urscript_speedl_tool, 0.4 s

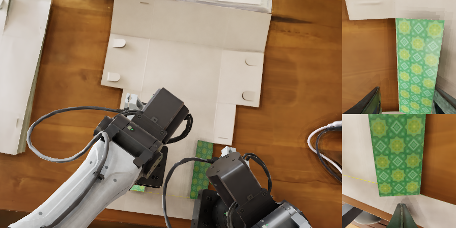R 48 934 10, -46 89 7, 87 47 -14, 0. L -64 923 84, -6 100 0, 99 6 -16, 49. Camera 951, 0 98 19, 100 0 0

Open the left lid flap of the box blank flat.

speedl(in_tool([0.003, -0.002, 0.000, 0.01, 0.01, 0.00]), a=5) # right
rq_move(255) # right
speedl(in_tool([0.000, -0.032, -0.008, -0.01, 0.00, -0.01]), a=5) # left
rq_move(154) # left
